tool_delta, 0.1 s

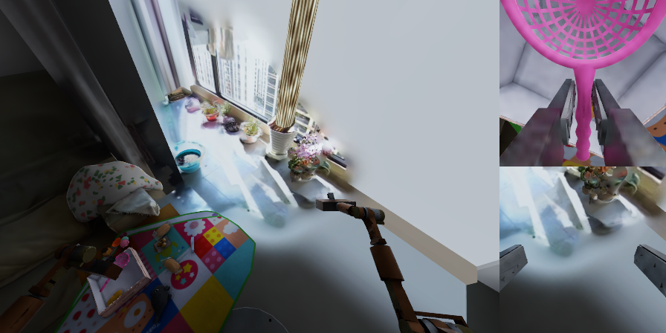R 429 796 524, 0 75 67, 100 -1 1, 84. L -601 890 192, 0 100 -1, 98 0 -20, 11. Base. Camera 995, 1 71 70, 100 -2 0

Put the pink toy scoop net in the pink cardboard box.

R500500500500500500500 L500500510500500500495 B500500500
